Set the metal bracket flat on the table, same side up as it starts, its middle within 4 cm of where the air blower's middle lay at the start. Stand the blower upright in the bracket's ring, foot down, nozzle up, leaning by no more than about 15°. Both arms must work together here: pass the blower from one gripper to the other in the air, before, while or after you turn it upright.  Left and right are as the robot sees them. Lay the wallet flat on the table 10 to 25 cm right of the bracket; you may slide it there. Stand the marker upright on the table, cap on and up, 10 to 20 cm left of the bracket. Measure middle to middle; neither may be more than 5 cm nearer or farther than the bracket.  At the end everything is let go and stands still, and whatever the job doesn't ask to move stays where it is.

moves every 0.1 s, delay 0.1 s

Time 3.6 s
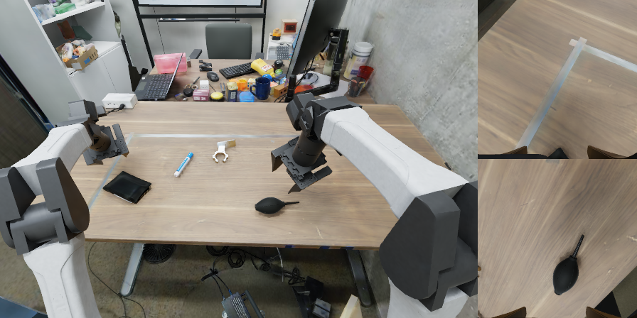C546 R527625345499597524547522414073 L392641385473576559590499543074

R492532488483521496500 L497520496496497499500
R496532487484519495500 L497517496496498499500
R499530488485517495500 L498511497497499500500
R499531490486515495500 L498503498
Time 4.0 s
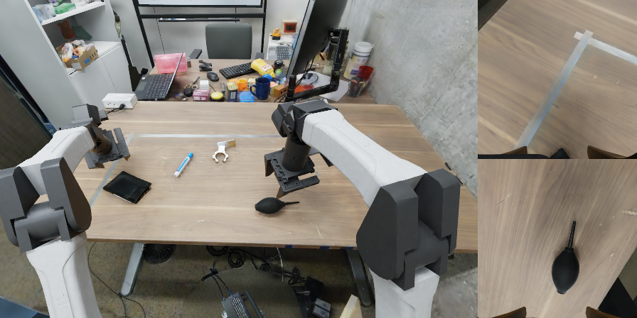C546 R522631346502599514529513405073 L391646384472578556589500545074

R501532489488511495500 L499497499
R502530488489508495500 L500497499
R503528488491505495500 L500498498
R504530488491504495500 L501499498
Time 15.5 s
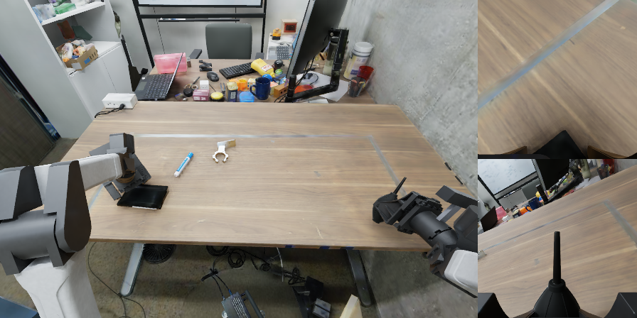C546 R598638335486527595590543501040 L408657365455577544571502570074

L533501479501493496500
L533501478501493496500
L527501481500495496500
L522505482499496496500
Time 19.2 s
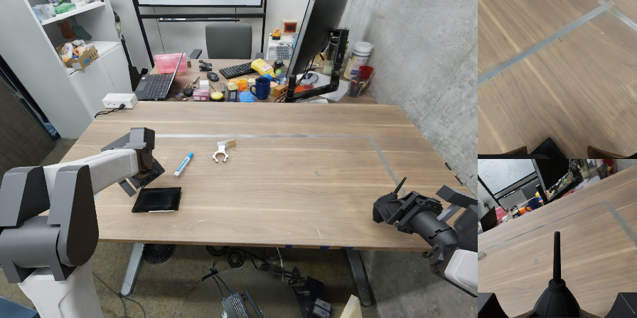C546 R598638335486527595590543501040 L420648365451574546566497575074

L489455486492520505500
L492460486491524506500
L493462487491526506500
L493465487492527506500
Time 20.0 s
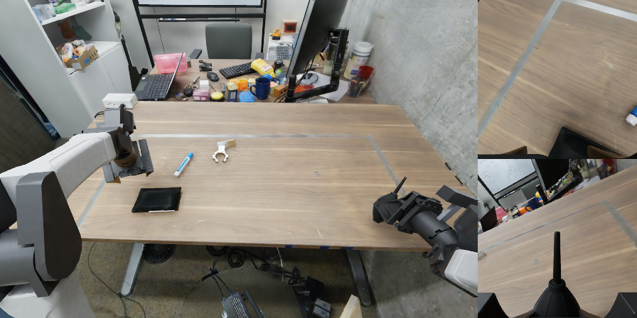C546 R598638335486527595590543501040 L418636360469582548592512538074

L492473488494528506500
L492478487494528506500
L492482487494528505500
L493490486493529504500
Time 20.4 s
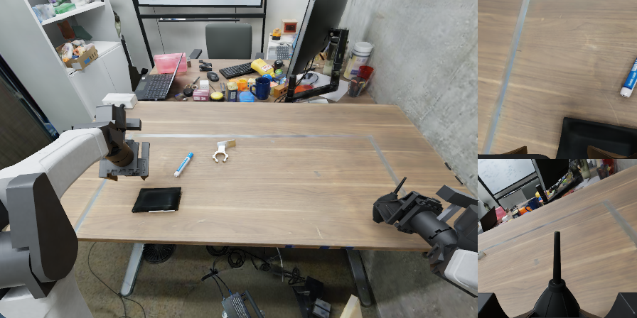C546 R598638335486527595590543501040 L418635357480586547598516511074

L493494487492529503500
L493499488493529503500
L493504488492529502500
L495510487491529501500
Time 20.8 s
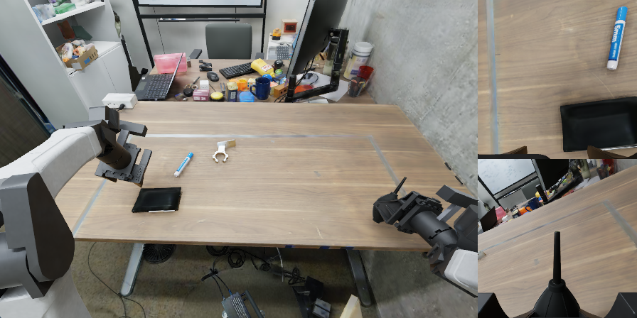C546 R598638335486527595590543501040 L418635353493590543597516482074

L495513487491529500500
L496516487491529499500
L496517486492529498500
L497519486493528497500
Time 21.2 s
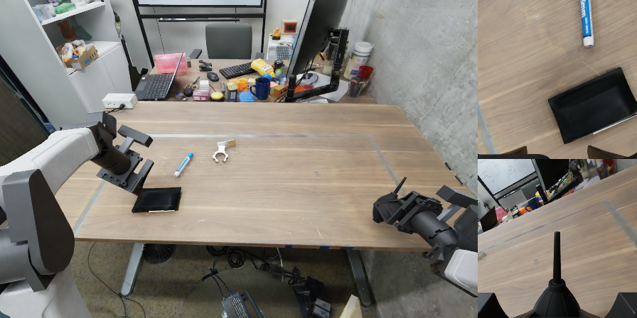C546 R598638335486527595590543501040 L418640349506594535589511455074

L498520485493528496500
L498525487494522497500
L497528489495516498500
L496527491497511500500
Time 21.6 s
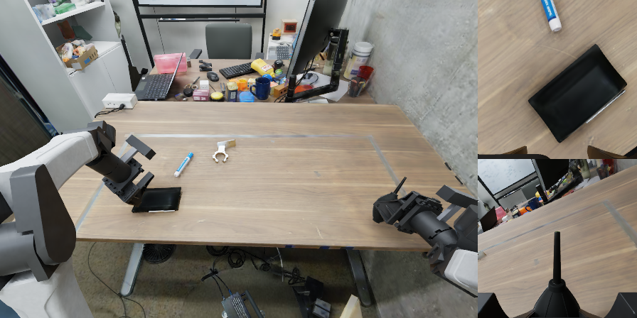C546 R598638335486527595590543501040 L419646346518595526576503435074

L495524491497508500500
L494522495499505501500
L493519500501503502500
L493517501
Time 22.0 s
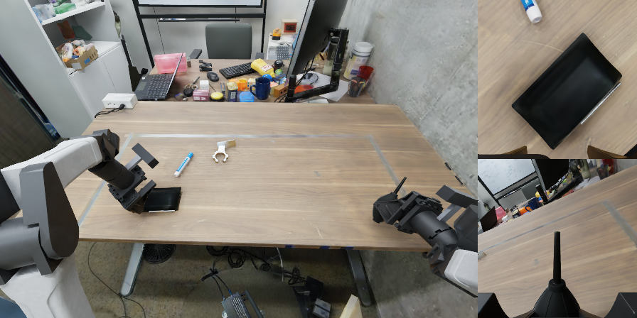C546 R598638335486527595590543501040 L420651343522596520571499429074

L493516503502501502500
L493516505502501502500
L494517504502501502500
L495516504502501502500
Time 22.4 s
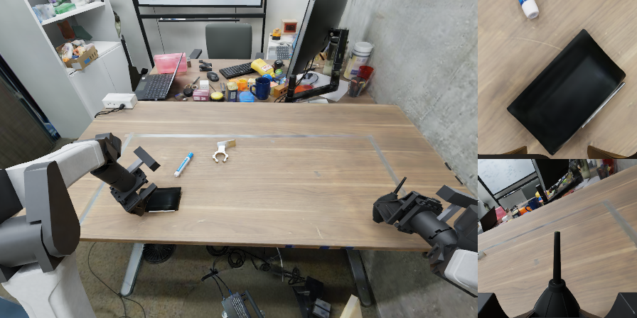C546 R598638335486527595590543501040 L420654343522596519570498429074

L495513503502501502500
L494510503502501503500
L494508502502501503500
L494508501502500502500
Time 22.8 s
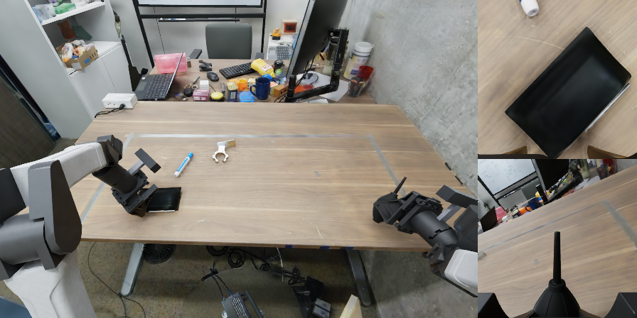C546 R598638335486527595590543501040 L420656344522596520570498429074

L493508501502500502500
L493507501502500502500
L495505501
L495503502
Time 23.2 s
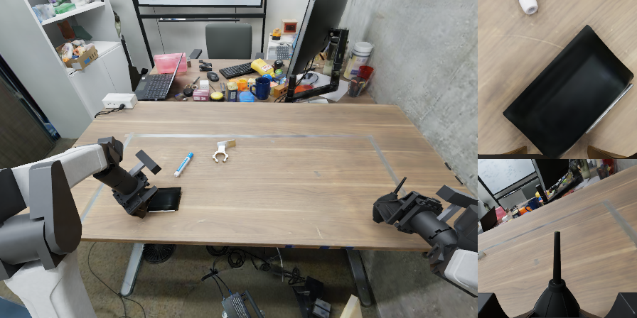C546 R598638335486527595590543501040 L420657344522595520570499428074

L495501501
L496500501
L497499499
L497499498
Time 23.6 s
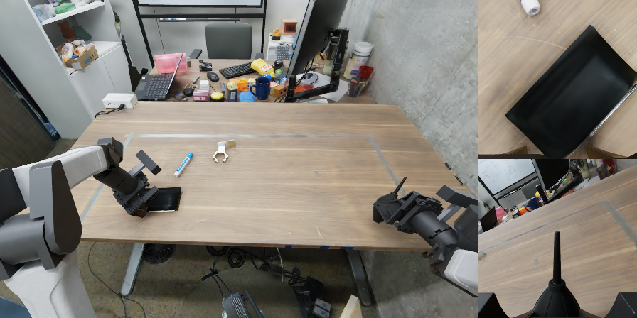C546 R598638335486527595590543501040 L420658345522595522569501428074

L498500498
L498500498
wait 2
L506495509500500502500
L513491519500501504500
L526493523500503505500
L538495523500505504500
L549499515499507502500
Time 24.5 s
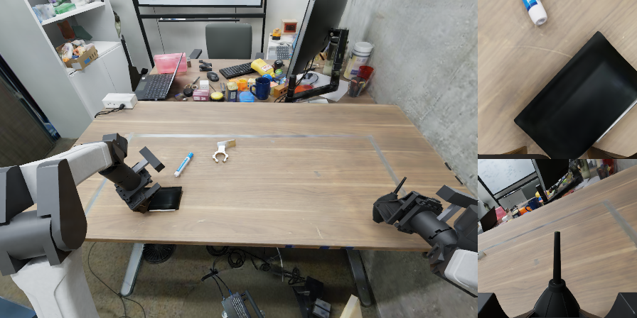C546 R598638335486527595590543501040 L420657348518596523568504427074

L551501512499507501500
L536501509499503500500
L537500509500503500500
L541499509500504499500
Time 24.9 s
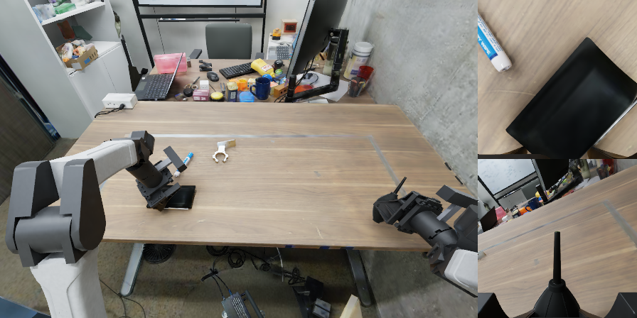C546 R598638335486527595590543501040 L434658351516597520560506420074

L537501509500503498500
L546502508500504497500
L551504507500505496500
L543504506500503496500
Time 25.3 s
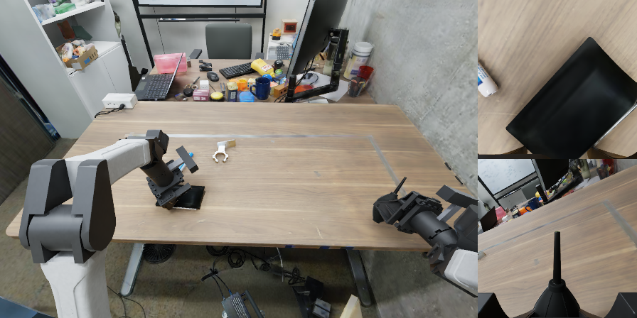C546 R598638335486527595590543501040 L441658352514597519556508418074

L550506505500504495500
L556505503500504494500
L550505503499503493500
L557505502499504492500
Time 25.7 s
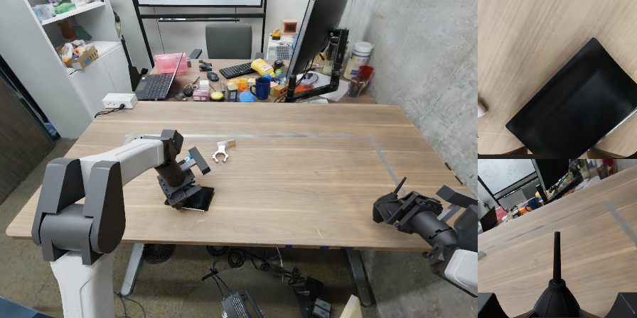C546 R598638335486527595590543501040 L448658352512598519553510416074

L562507500499504491500
L554507499499502491500
L561508498499503490500
L565508496499502489500
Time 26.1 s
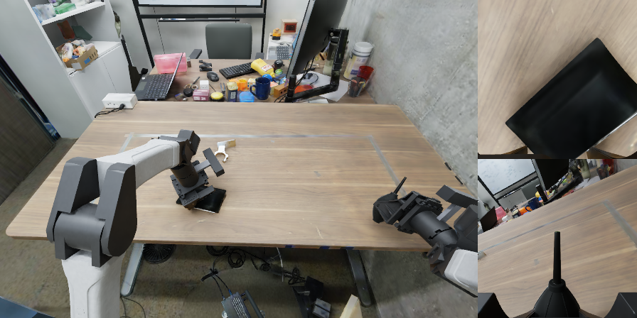C546 R598638335486527595590543501040 L458658352511598519548511413073

L557506497499502489500
L564507495498502488500
L568505493498502487500
L559507494498501488500
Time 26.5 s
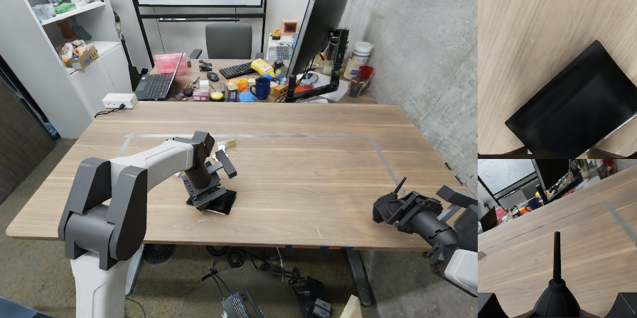C546 R598638335486527595590543501040 L468657351511597520547512412073

L563506492498501488500
L566507491498500488500
L557507492498500488500
L562507490498499487500
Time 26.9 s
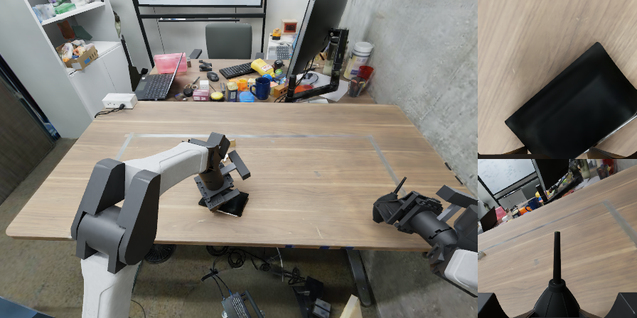C546 R598638335486527595590543501040 L478657349513597521546512412073

L567507489498499487500
L558508490497499488500
L565509489498499487500
L567507486497498487500
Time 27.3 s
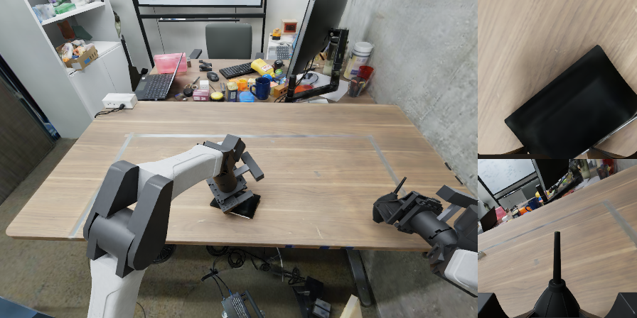C546 R598638335486527595590543501040 L488657348515596522547513413073

L558508488497498487500
L564509487497498487500
L567509485497497487500
L558508486497497487500
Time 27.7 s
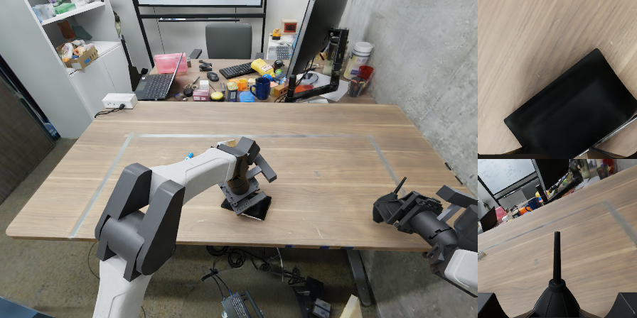C546 R598638335486527595590543501040 L497657346517595524550513414074

L562507484497496487500
L566506483497495487500
L555505485496496488500
L558505484497496488500
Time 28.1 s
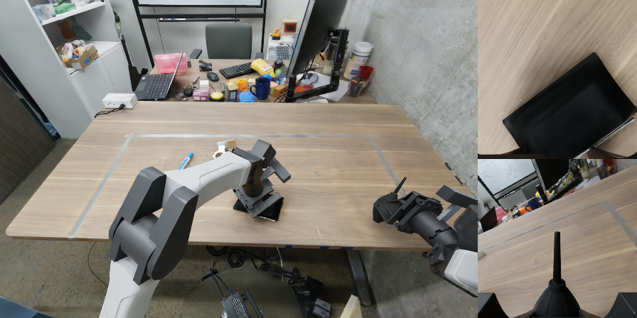C546 R598638335486527595590543501040 L509657345521594527554512417074

L559506482497494489500
L550506485497495490500
L555506484497494490500
L558506483497493489500
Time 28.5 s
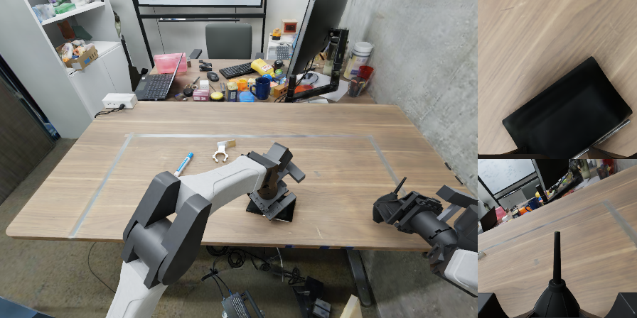C546 R598638335486527595590543501040 L519657343524592530559511420074

L549506485497494491500
L552506484497493490500
L555506483497492490500
L558507482497490491500
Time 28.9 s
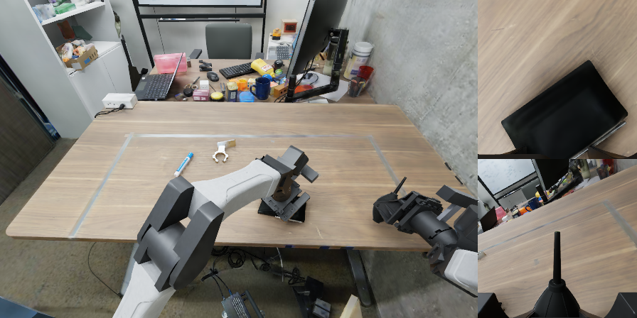C546 R598638335486527595590543501040 L530656342527590534565510424074

L559508478496490493500
L554509478496490493500
L546510478495491494500
L535511480495492496500
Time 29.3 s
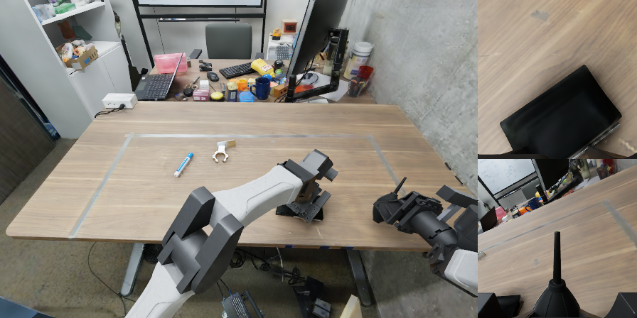C546 R598638335486527595590543501040 L544655341529587540571508430075

L526511482494493497500
L522514483494495498500
L521516483494496498500
L521517483494498498500
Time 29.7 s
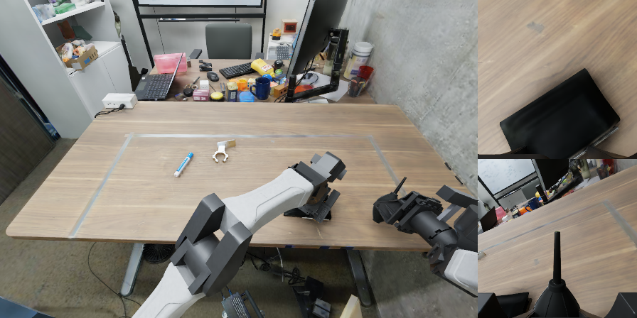C546 R598638335486527595590543501040 L551655341529585544576507435075

L521518483494499497500
L521519482493499497500
L522520482493499497500
L523521481493500497500
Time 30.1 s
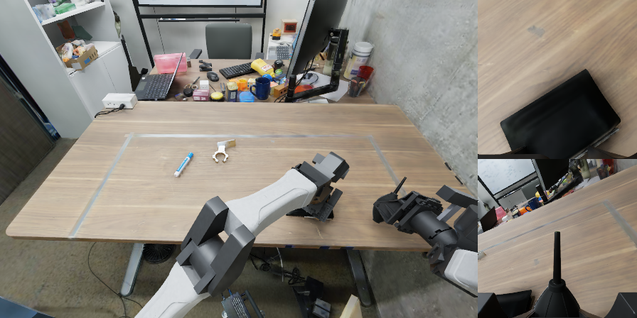C546 R598638335486527595590543501040 L553655342528585545578507437075

L520521480493500497500
L517521479493501498500
L515520478492501498500
L515520478492501498500
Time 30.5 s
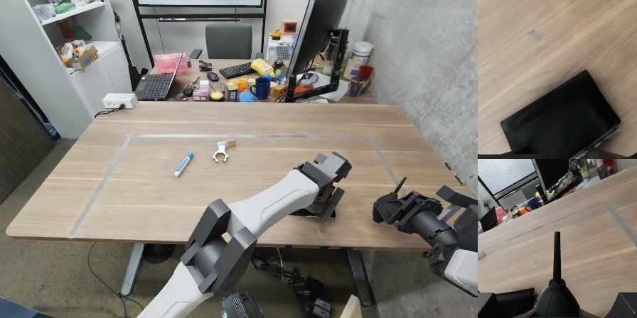C546 R598638335486527595590543501040 L554655342529584546578507438075

L515519478492501498500
L500500500500500500500
L500500500
hold
L501501498
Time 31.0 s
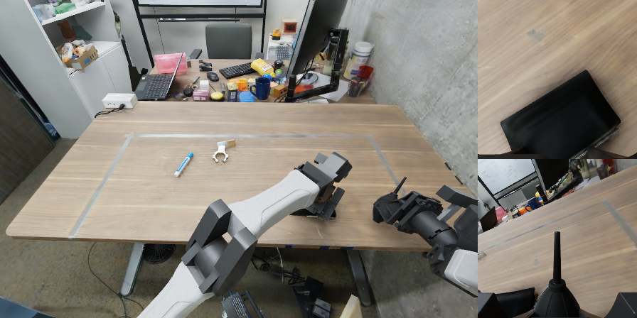C546 R598638335486527595590543501040 L555655342528584546579507439075

L501501498
L501501498
L501501498
L501501498
L501501498
L501501498
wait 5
L495478494501499498500
L490455489502499497500
L481448499503496497495
L475443511505494496495
L475443520507492495500
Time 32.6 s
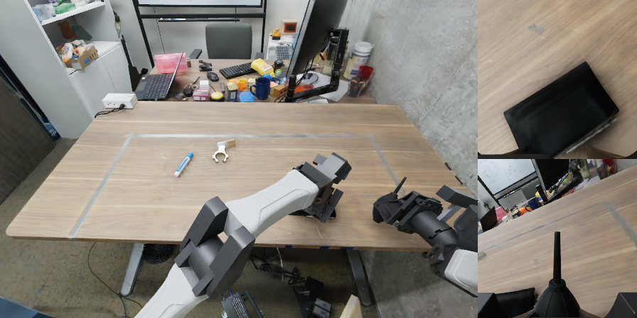C546 R598638335486527595591543501040 L552653340528585545578507438069

L469447529508491494500
L463450539510489494500
L459453546511487494500
L468454543511489494500
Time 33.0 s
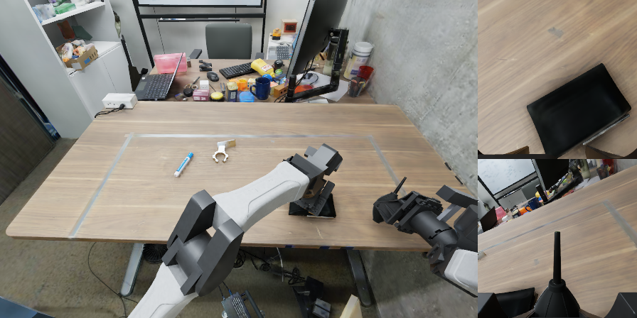C546 R598638335486527595591543501040 L545649344525584547582507443069

L470453543513489493500
L469452541514489493500
L464450544515488493500
L470449540515490494500
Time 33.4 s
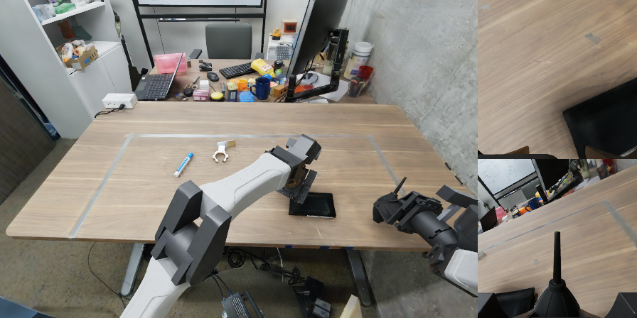C546 R598638335486527595591543501040 L537649352523583550586507449069

L466448543516489494500
L463449543517488494500
L459451543517488495500
L465451539516489495500
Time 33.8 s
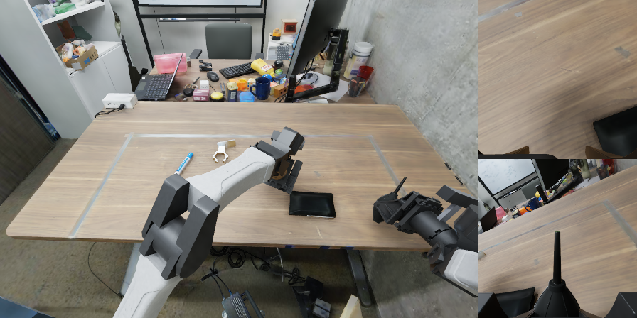C546 R598638335486527595591543501040 L529648360521581555590507456069

L463450540516489495500
L461450539517489495500
L456450540517489495500
L463450535516490495500
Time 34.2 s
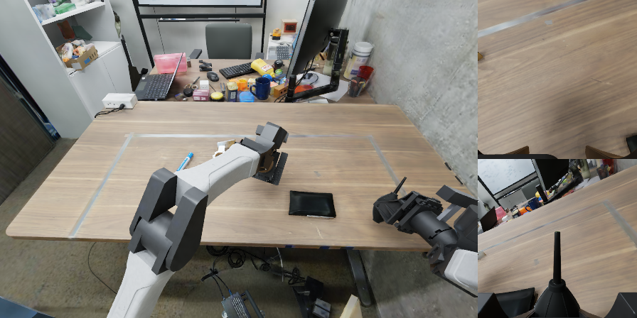C546 R598638335486527595591543501040 L518647369517577561593507465069

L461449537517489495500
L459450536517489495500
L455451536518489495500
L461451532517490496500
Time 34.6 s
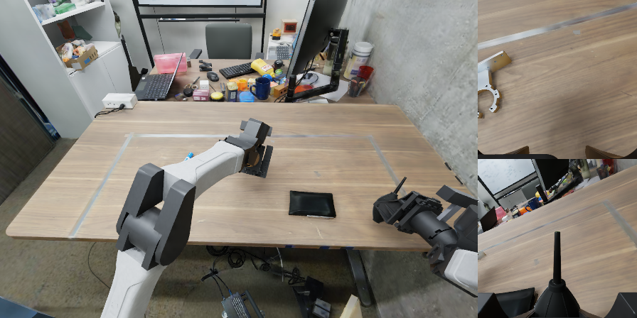C546 R598638335486527595591543501040 L509647376514573566596507472069

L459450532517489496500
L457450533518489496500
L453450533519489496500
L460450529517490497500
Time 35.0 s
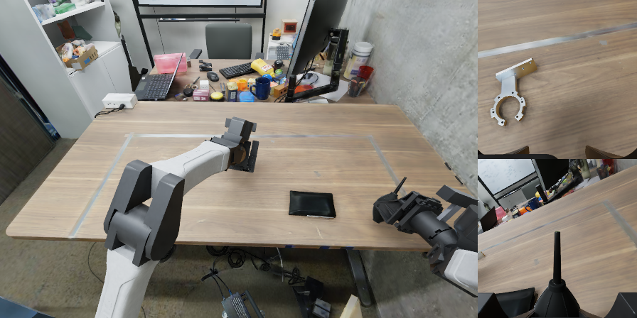C546 R598638335486527595591543501040 L499647382511569571598506480069

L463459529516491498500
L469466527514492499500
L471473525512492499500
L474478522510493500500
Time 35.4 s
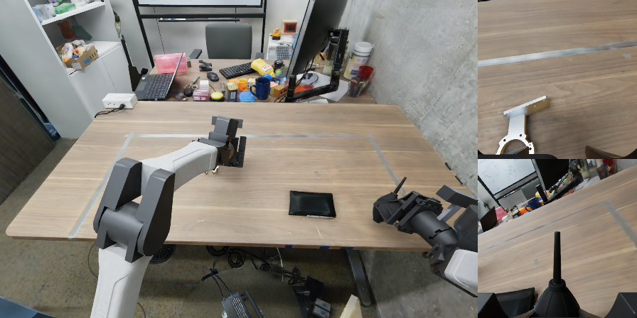C546 R598638335486527595591543501040 L491646387508565576599505486069

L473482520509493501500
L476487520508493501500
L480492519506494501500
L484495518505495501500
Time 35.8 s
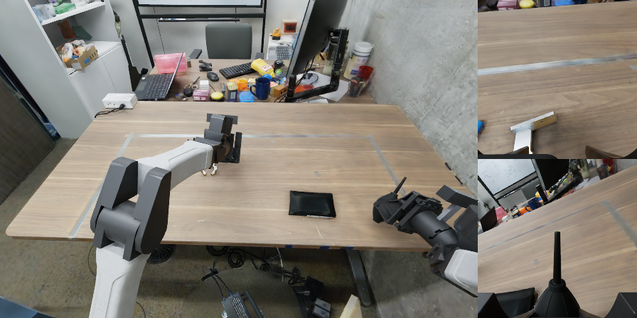C546 R598638335486527595591543501040 L488645391507561579599504488069

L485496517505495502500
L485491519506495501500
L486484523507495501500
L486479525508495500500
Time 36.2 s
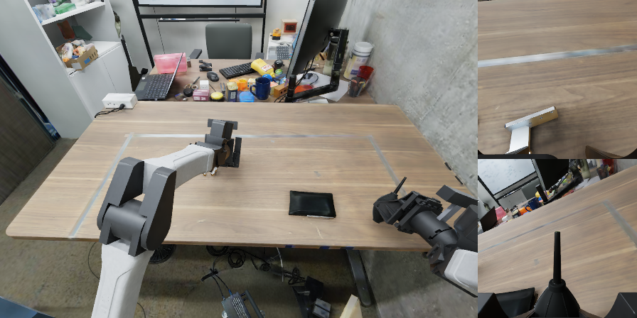C546 R598638335486527595591543501040 L487651391506563577599505488069

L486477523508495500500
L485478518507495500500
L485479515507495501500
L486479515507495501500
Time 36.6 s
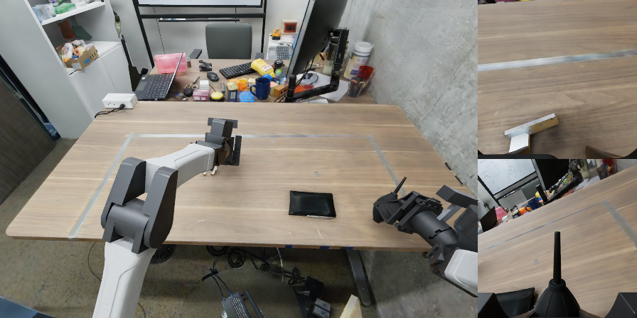C546 R598638335486527595591543501040 L487650393506562578599505489069

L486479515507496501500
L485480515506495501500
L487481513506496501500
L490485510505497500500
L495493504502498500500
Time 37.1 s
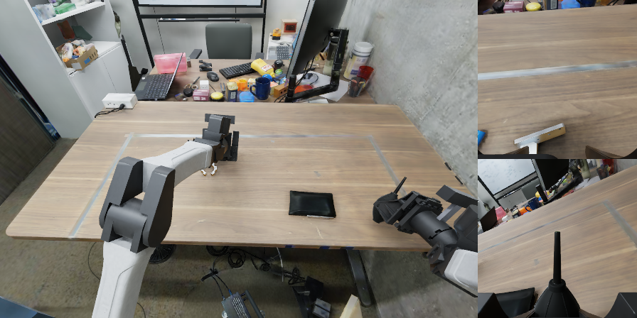C546 R598638335486527595591543501040 L484647397504559581600505492069

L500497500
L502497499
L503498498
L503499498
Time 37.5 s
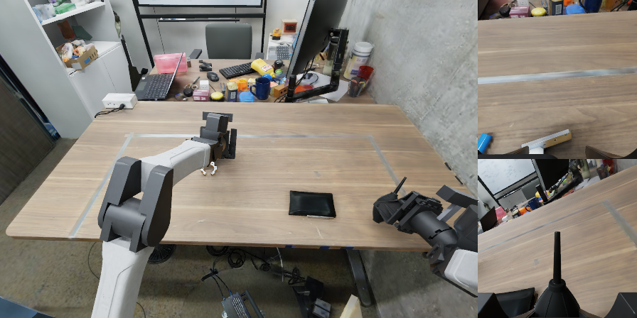C546 R598638335486527595591543501040 L483646398502557582600506494069

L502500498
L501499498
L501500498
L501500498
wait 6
